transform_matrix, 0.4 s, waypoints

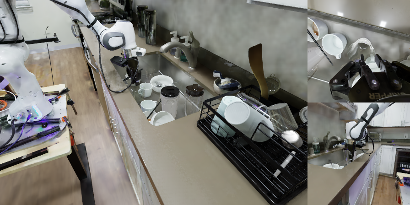R 559 -111 -44, 5 -14 -99, -25 96 -14, 36. Camera 298 -952 499, 33 71 -62, 91 -42 0
matrix: -0.967 -0.252 0.046 0.559 -0.256 0.957 -0.136 -0.111 -0.010 -0.143 -0.990 -0.044; gripper: 0.036

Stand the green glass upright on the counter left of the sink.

matrix: -0.922 -0.362 0.140 0.549 -0.375 0.924 -0.081 -0.099 -0.100 -0.127 -0.987 -0.078; gripper: 0.037
